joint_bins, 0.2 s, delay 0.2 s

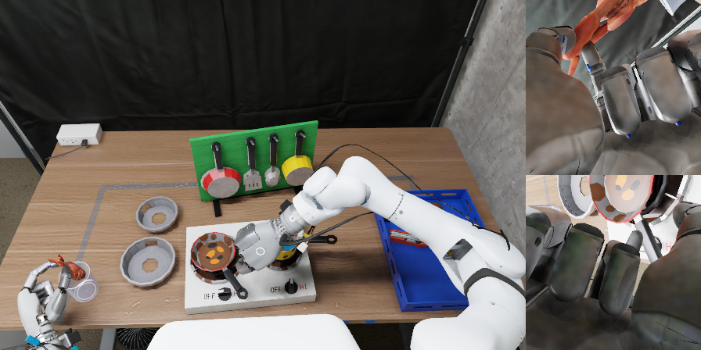R joints -1 -48 -56 -119 -106 67 -30, 404 13 158, 56 29 -78, 47 -88 0, 35, tips -64 -141 233, -61 -186 234, -30 -144 134, -9 -147 130, 10 -154 122. L joints 88 10 -21 -88 3 -43 21, 390 459 165, 91 -42 0, 42 91 -1, 8, tips -55 160 219, -57 178 222, -30 153 127, -9 155 123, 10 161 115. Camera -88 3 1013, 66 -3 -75, -4 -100 0

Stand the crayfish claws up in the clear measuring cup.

128 128 128 128 128 128 128 91 128 128 128 128 128 128 128 128 128 128 128 128 128 128 128 119 129 129 151 132 114 130 2 128 128 128 128 128 128 128 128 128 128 128 128 128 128 128
